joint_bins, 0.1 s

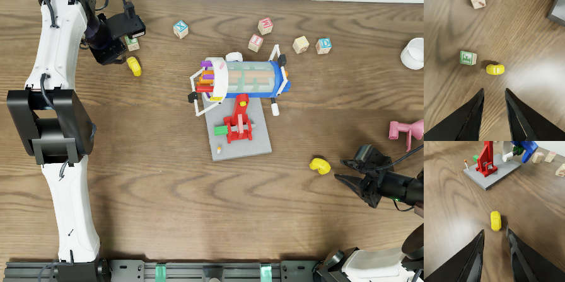R joints -46 96 44 -53 -51 -109, 234 -300 71, 43 66 -62, 84 -55 0, 35. L joints 2 141 134 -75 13 61, 512 236 96, 15 -21 -97, -86 -51 -2, 35. Camera 40 33 856, 32 -3 -95, 0 -100 4

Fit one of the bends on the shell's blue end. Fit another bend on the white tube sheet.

128 128 128 128 128 128 92 128 128 129 128 128 128 92
